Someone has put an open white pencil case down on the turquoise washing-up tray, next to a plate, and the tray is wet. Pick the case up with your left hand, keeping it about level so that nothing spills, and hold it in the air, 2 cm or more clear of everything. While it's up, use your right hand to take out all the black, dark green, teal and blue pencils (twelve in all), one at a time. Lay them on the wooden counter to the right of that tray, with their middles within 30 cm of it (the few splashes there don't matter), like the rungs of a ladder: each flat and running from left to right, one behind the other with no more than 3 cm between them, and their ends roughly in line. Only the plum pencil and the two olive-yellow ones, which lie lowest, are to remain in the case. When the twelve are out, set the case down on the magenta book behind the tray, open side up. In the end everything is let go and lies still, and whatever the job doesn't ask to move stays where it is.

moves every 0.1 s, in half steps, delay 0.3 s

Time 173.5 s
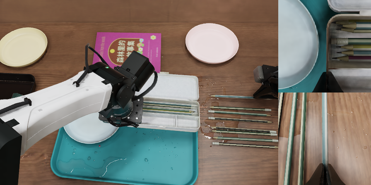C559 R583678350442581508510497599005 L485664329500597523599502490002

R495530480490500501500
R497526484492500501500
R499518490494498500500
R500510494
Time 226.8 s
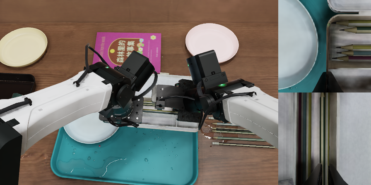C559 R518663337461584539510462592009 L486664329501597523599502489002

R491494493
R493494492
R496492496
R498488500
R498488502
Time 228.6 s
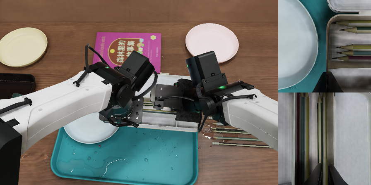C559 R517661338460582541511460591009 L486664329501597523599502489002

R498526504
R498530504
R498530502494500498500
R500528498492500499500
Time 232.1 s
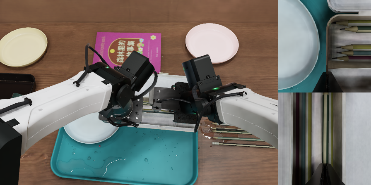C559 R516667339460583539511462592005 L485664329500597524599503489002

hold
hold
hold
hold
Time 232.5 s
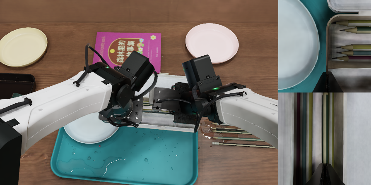C559 R516668338460583538511463592005 L485664329500597524599503489002

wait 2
R498496502
R496494500
R496490500
R496488498
R499474492
R501462486
R506440477
R508422475508500503500 L496500502
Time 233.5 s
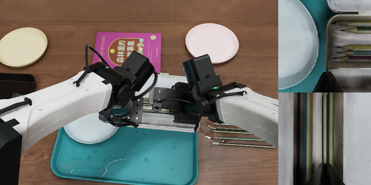C559 R516668338461584538511464593005 L486664329500597523599502489002

R521418486497500508500 L492500505
R532428498481500509500 L490500507502498506500
R525446512487500509500 L486500507502496506500
R532456524485500509500 L483500509504496506500
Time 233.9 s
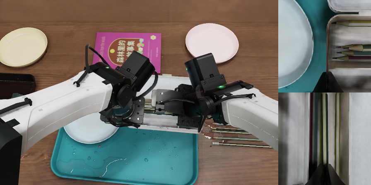C559 R518664333463586534510468594005 L487664328503598522599499488002

R544466521472500504500 L482500507503498508500
R553462534466502505500 L484500507502498506500
R557466544466502503500 L484500505502498506500
R525468540486498507508
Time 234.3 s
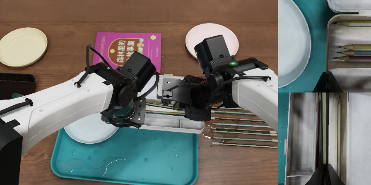C559 R520655330456588517509486599005 L488664328504598522599498488002

R498472530503494510500 L515502489496504494500
R489476513507496510500 L517502487495504492500
R500500500500500500508 L515502489495504492500
R500500500 L513502491496504494500
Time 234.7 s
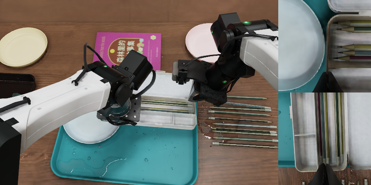C559 R530653334460592498513507599002 L484663330498597525600505491002

L509502491496502496500
R498494502 L508502493
R496492504 L506502496
R494492504 L504500498
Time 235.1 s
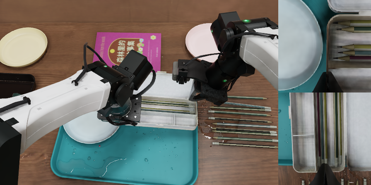C559 R530653334461592498512508599000 L484664330499597524600503491002

R494492504
R494492504
R494492504
R496492504
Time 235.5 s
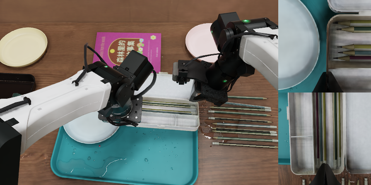C559 R530653334461592497512508599000 L485664329500597523599502490002

R496492504
R496492502
R484492505516498503526
R475492508528498504526
R472494500534500503496
R467498488534500501495
R471508486532500500495
R477516484532502498495
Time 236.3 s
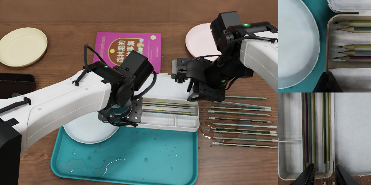C559 R528653338459591508511496599021 L485664329500597523600502490002

R483524485532504496495
R485526485532504496500
R489530485518504495500
R493534484504506494500
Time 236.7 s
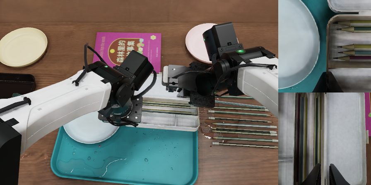C559 R522653339456585529510473596011 L485664329500597523600502490002

R493532490500506494500
R493530492498506494500
R497534490496504494500
R499540490496504494500
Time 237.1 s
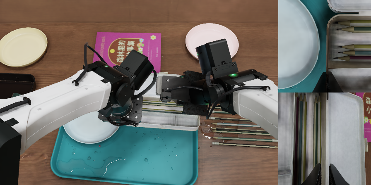C559 R518655339456581538510462592011 L485663329501597523600502490002

R499544488493504492500
R499544486493504492500
R501538488494504494500
R505532488496504494500
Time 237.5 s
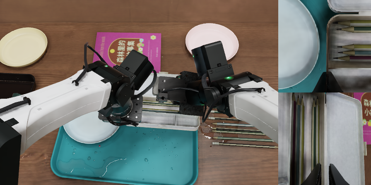C559 R517656339456580540511460591011 L485663329501597523600502490002

R507528487496504494500
R507528487496502494500
R505526490496502494500
R505524490496502494500
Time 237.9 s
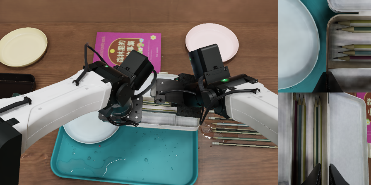C559 R516658339456581540511461591011 L485664329500597523600502490002

R505520490496502494500
R504514494
R502506498
R502504500
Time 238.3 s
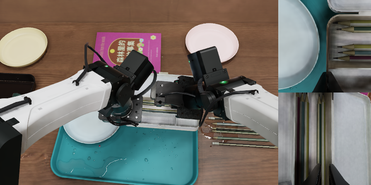C559 R516660338457581539511462592011 L485664329500597523600502490002

hold
hold
hold
R500508498498500500500
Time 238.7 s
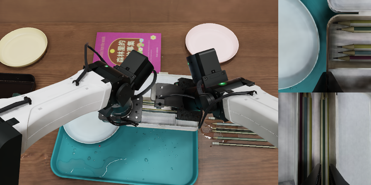C559 R517662338459583538511463592011 L485664329500597523600502490002

R502516496494500498500
R500520498
R498520502
R498514506
R497510508
R497510508
R497510508
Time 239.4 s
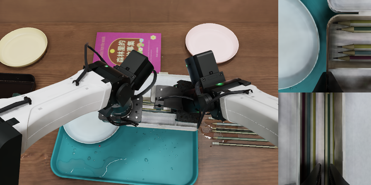C559 R517665337460584536510465593011 L485664329500597523600502490002

R497508508
R498504504
hold
hold
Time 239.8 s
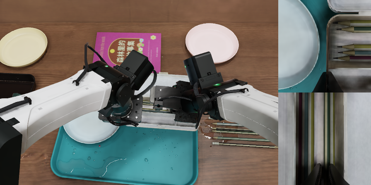C559 R516667339460584536510465593011 L485664329500597523600502490002

hold
R500500502500500500495
R500502500500500500495
R500502500500500500495
R500500500500500500495
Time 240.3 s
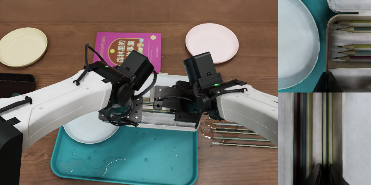C559 R516668339460584536510465593008 L485664329500597523600502490002

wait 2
R500500500500500500508
hold
R500498500
R500494498
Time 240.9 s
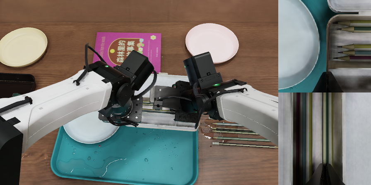C559 R516668339460584536510465593005 L485664329500597523600502490002

R502490498
R502486496
R502482496
R502478494502500502500
R502476496
R502478496
R502478496
R502478496
R502478496
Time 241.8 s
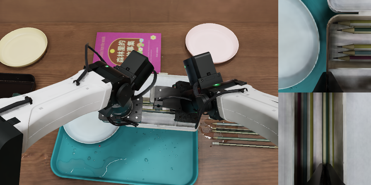C559 R516668339460584536510465593005 L485664329500597523600502490002

R502478498
R500482500
R500490500
hold
hold
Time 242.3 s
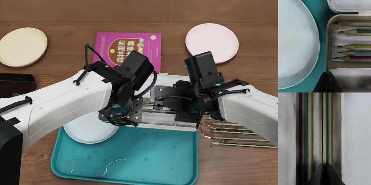C559 R516666338460584537511464593005 L485664329500597523600502490002

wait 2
R498490498
R500484496502500502500
R500472496
R500466496506500502500
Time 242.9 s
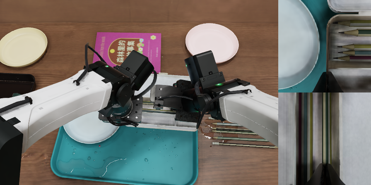C559 R516665338460584537511464593005 L485664329500597523600502490002

R504464494506500502500
R508464493506500504500
R518472495498500502500
R526482494488498501500
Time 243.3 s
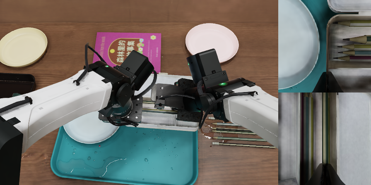C559 R517661337459583538511463592005 L485664329500597523600502490002

R534482503476498502500
R530466522472496506500
R512472531484494507500
R508482529484492507500
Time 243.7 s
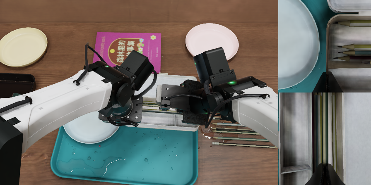C559 R521658332460586532512470595005 L485664329500597523600502490002

R509486519480492505500
R514486525480494505500
R506490528490494505500
R510488527482494505500
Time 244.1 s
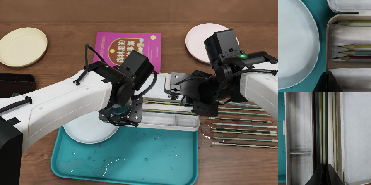C559 R525654332458589518512486598005 L485664329500597523600502490002

R516484527470494506500
R514488533480496505500
R505496534496494506500
R498500522502494504500
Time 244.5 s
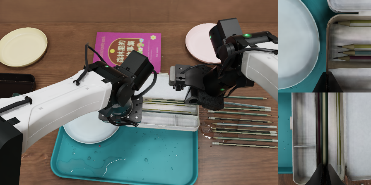C559 R527652332458590504512501599005 L485664329500597523600502490002

R497502518504496504500
R497504516
R499504516
R499504514
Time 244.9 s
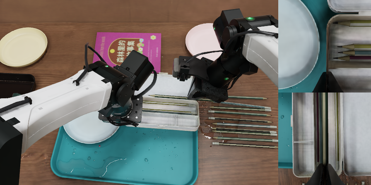C559 R529650335456590499511507599005 L485664329500597523600502490002

R501502510
R500500506
R500498504
hold
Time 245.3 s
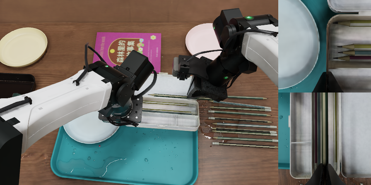C559 R529651336456590498510507599005 L485664329500597523600502490002

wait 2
R530502502
R560502504
R583504504502500498500
R558502498
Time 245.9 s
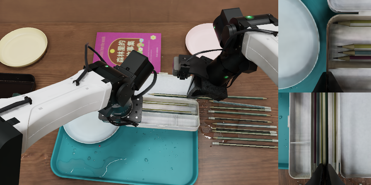C559 R529651336455589499510506599005 L485664329500597523600502490002

R554502500502494496500
R562502503502492496500
R579504510502494496500
R561506506502494496500
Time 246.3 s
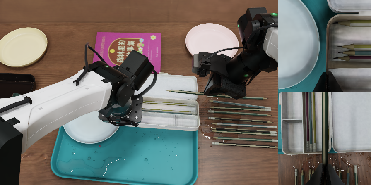C559 R540651338455589501512505599005 L485664329500597523600502490002

R557508508502494496500
R563508511500494494500
R580510518500496494500
R561510512500496494500
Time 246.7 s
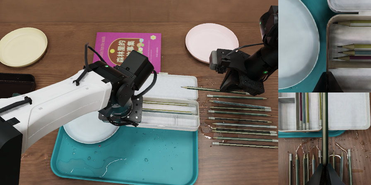C559 R551651340455589502512504599005 L485664329500597523600502490002

R557516516500494494500
R558520522500494494500
R568528531499494492500
R553524514497496492500
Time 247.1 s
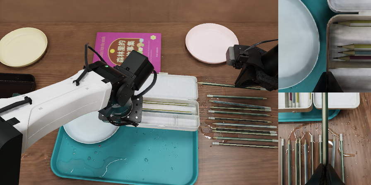C559 R562652344455589503513503599005 L485664329500597523600502490002

R539536517497496492500
R532548524498496494500
R539564533498496494500
R534580530498498494500
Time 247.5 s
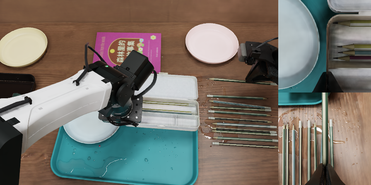C559 R571655349456590503512502599005 L485664329500597523600502490002

R524580524497498492500
R513570517498498494500
R507558512498498494500
R504548506498498494500
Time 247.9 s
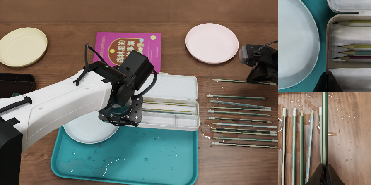C559 R576666355457590503511502599005 L485664329500597523600502490002

R502542502498498494500
R500540496496498494500
R497542490494498496500
R497542484490498497500
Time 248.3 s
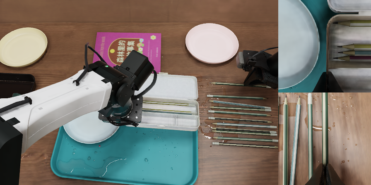C559 R577674359457590505511500599005 L485664329500597523600502490002

R495538480490498499500
R495538480490498497500
R495538480490498497500
R495540480490498497500
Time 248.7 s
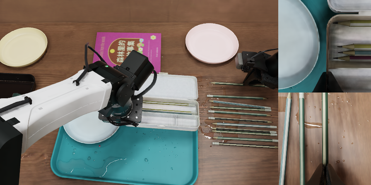C559 R578677360458591506511498599005 L485664329500597523600502490002

R492540479490498499500
R492532477490498499500
R492526477490498499500
R492524479490498499500
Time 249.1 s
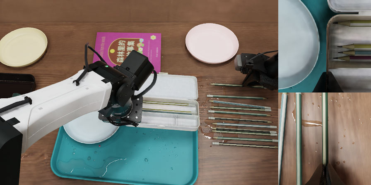C559 R578679361458591507511498599005 L485664329500597523600502490002

R493522481490498497500
R493522481490498497500
R497520482492500499500
R497512488
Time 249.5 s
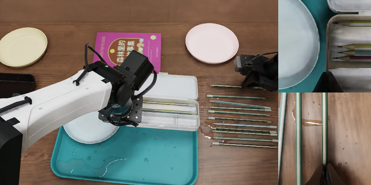C559 R578680360458591506511498599005 L485664329500597523600502490002

R498506494
R500504496
R500504496
R481478491
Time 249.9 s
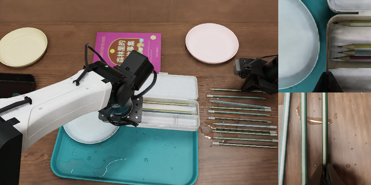C559 R578682359459591503511501599005 L485664329500597523600502490002

R463452489500500498500
R449426488
R441402494506500496500
R437398493504502498500
R433406485500502500500
R426424477494504502500
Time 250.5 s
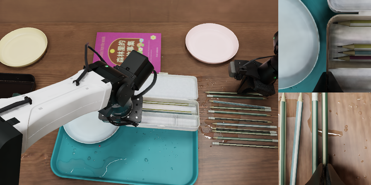C559 R572681356459591500509505599005 L485664329500597523600502490002

R422436472492504505500
R420436472492504505500
R420430472492506507500
R418428474492506507500
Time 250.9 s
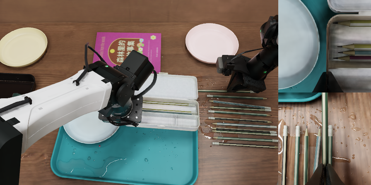C559 R561672352459591495508509599005 L485664329500597523600502490002

R416428474493506509500
R414430474493506511500
R412432472493508511500
R410432471493508511500
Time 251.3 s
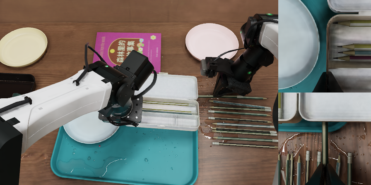C559 R551668346459590487507517598005 L485664329500597523600502490002

R408430471491508513500
R406438473491508513508
R412450478491508513500
R500500500500500500500
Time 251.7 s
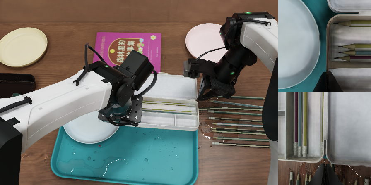C559 R537664340458588479506526596002 L485664329500597523600503490002

R500500500500500500508
R506498502
R496494502
R496494504
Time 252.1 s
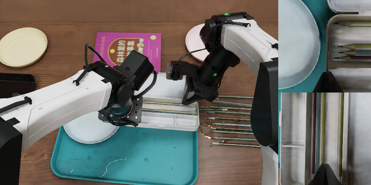C559 R527662337457586473506532595001 L485664329500597523600502490002

R496494504
R496480502504500502518
R496466502508500503518
R525464508521496510509
R555464514531492518500
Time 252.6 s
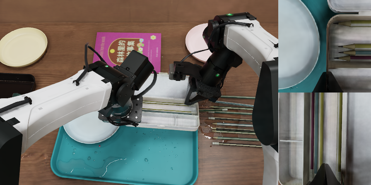C559 R528663337457587473506532595004 L485664329500597523600502490002

R557460516534490520500
R566468521538488523500
R564478519544484527500
R549480514538484523500
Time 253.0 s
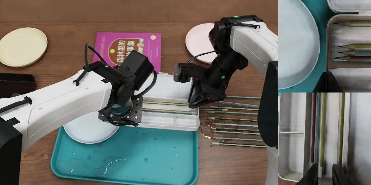C559 R531663336456586475504530595018 L485664329500597523600502490002

R539490513532486520500
R525498516529488516500
R519506513523490514500
R519506509517494513500
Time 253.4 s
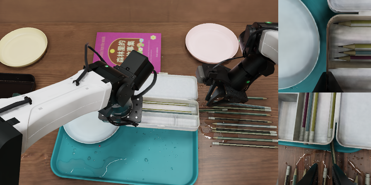C559 R544665338448584487498514599018 L485664329500597523600502490002

R513500509513496509500
R506506506509498507500
R502510506505498508500
R502514504502500506500
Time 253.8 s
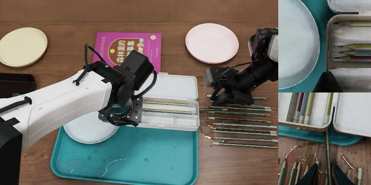C559 R548668340445583492494505600018 L485664329500597523600502490002

R502512504502502506500
R502506504504502506500
R502504504502502506500
R502506504502502506500
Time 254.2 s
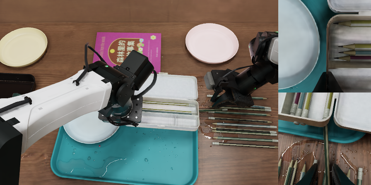C559 R548671340444583493492503600018 L485664329500597523600502490002

R502508504502502506500
R502504504502502506500
R502498504502502506500
R500494506502502506500
